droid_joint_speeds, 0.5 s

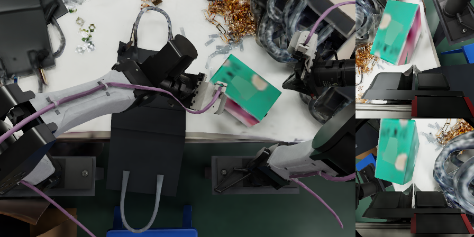R joints -37 95 61 -77 -39 -106, 214 -321 91, 17 67 -72, 89 -42 -18, 2. L joints -53 97 53 -5 34 46, 180 -108 78, -13 -77 -63, -94 30 -18, 3. Camera 5 -1 852, 16 -7 -99, -1 -100 7

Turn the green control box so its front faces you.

[-0.04, -0.19, -0.28, 0.04, 0.01, 0.13, 0.98, 0.05, 0.16, 0.21, 0.02, 0.01, 0.13, 0.98]
